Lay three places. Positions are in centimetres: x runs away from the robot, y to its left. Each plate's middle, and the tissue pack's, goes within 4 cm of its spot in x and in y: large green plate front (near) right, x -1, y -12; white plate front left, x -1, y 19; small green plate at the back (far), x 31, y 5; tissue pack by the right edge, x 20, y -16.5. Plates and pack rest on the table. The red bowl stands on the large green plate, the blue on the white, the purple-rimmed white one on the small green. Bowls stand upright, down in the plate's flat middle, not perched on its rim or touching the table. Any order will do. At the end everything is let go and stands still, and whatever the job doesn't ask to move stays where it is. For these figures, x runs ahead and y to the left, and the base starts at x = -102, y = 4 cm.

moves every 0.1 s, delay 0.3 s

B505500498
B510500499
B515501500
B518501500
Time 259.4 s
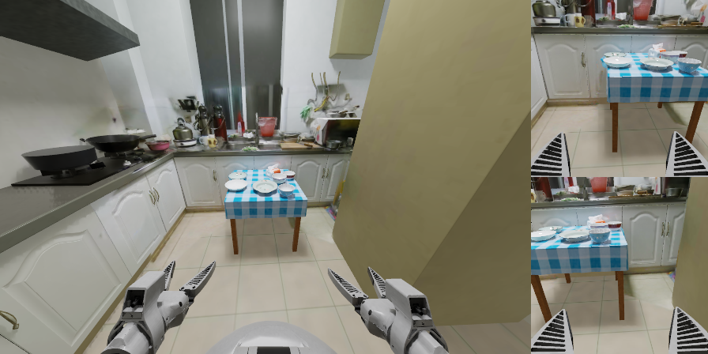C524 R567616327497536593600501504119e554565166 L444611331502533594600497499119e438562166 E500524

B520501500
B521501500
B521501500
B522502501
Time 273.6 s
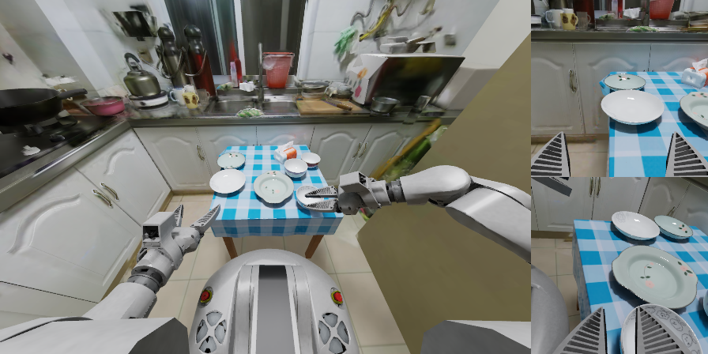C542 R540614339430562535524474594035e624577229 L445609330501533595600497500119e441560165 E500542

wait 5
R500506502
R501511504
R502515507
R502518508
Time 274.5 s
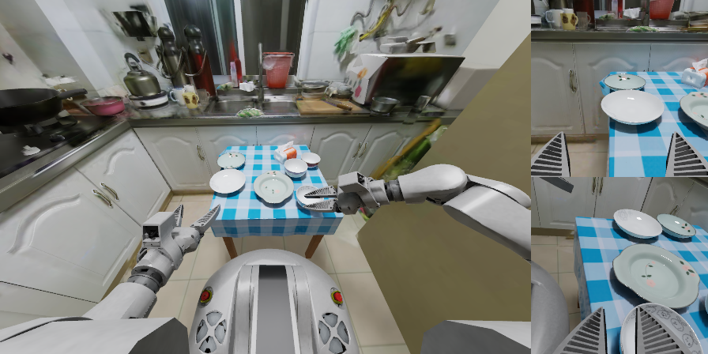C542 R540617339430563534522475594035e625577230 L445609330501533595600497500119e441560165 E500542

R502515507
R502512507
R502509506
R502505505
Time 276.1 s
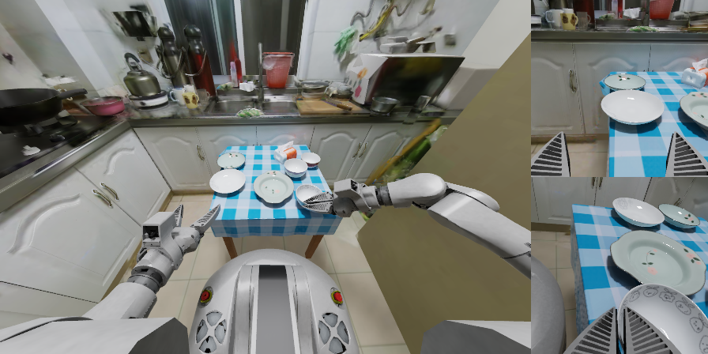C542 R541621343429562534522474594007e625577233 L445609330501533595600497500119e441560165 E500542

R500465500
R500469501
R499482501
R500494501
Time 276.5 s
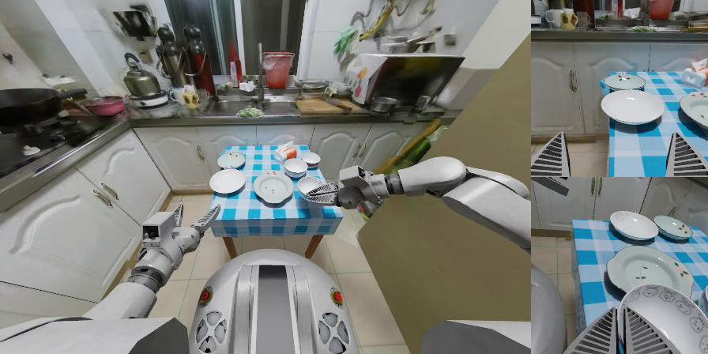C542 R541609342429562533522475594007e626575235 L445609330501533595600497500119e441560165 E500542

R500498500
R500498500
R500498500
R500497500
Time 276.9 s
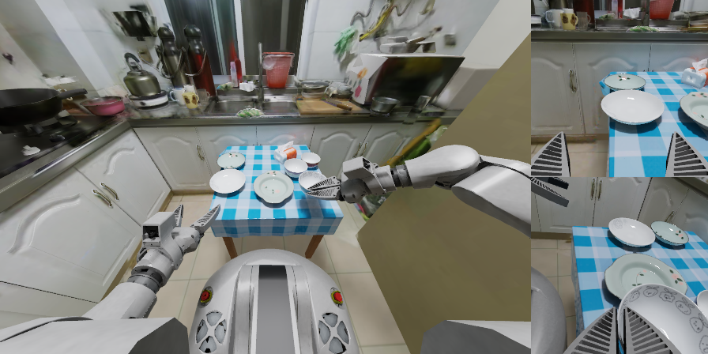C542 R541605342430563533522474594007e627574237 L445609330501533595600497500119e441560165 E500542

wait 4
R493500502
R487499504
R477498508
R469496512
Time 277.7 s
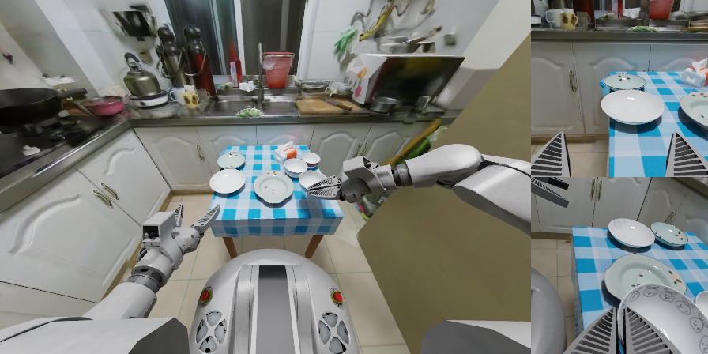C542 R540605342429562533522475594007e627573238 L445609330501533595600497500119e441560165 E500542

R479494511
R480492513
R471496512e493505530
R468491516e489510537
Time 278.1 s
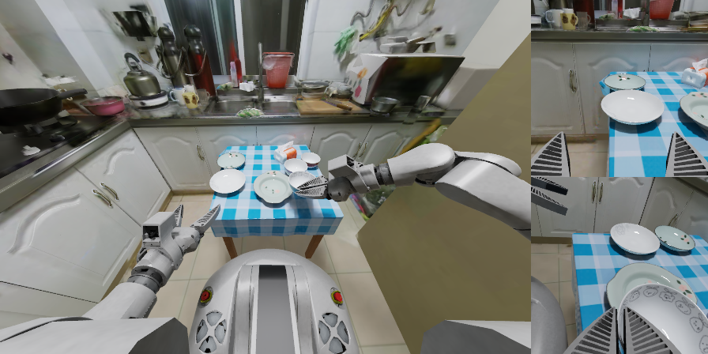C542 R530604345429562533522475594007e628572246 L445609330501533595600497500119e441560165 E500542

R480487516504501500493
R480486516503501500493
R470495512 Le494499500
R465488517 Le493499500
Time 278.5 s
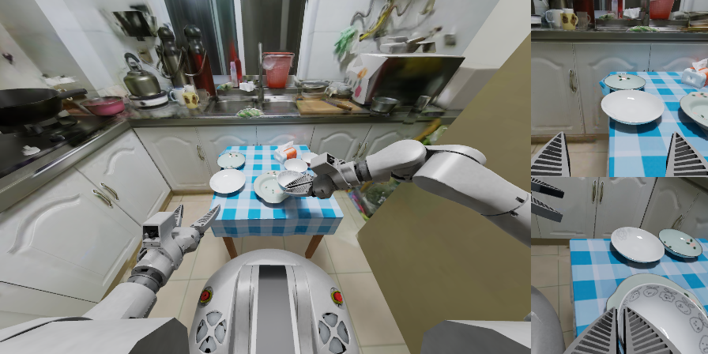C542 R519604348430563533522475594007e625574257 L445609330501533594600497500119e441560165 E500542

R477487515504500501493
R477489514504500501493
R470497513
R465494516
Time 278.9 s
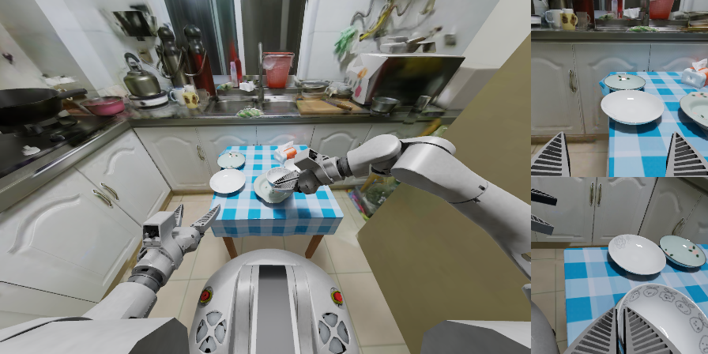C543 R504607349430563533523476594007e614581266 L442612329502533594600497499119e435563164 E500542

R477492514
R476493513
R470499514
R465497515
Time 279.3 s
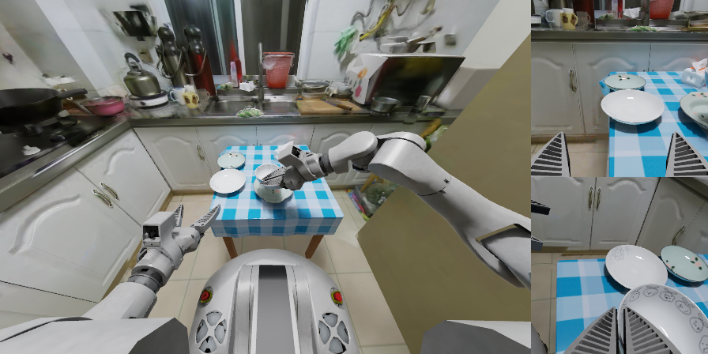C543 R492607353429563533522475594007e605585276 L442612328502533594600497499119e435563163 E500542

R477495512
R476497511
R470502513
R465501514
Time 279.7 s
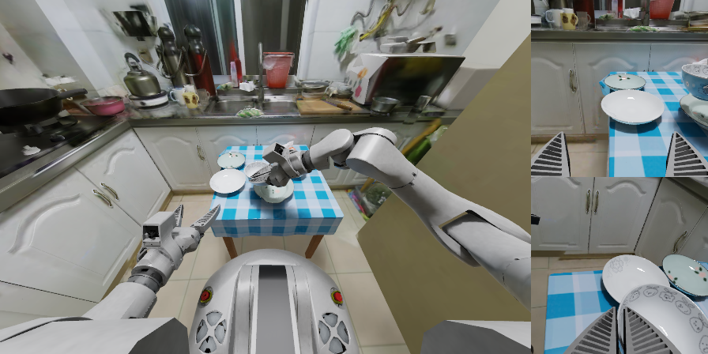C543 R481607356429562533522475594007e596587283 L442612328502533594600497499119e435563163 E500542

R477498511
R476501510e483495514 Le494499500
R471506513e478495515 Le494499500
R465503514
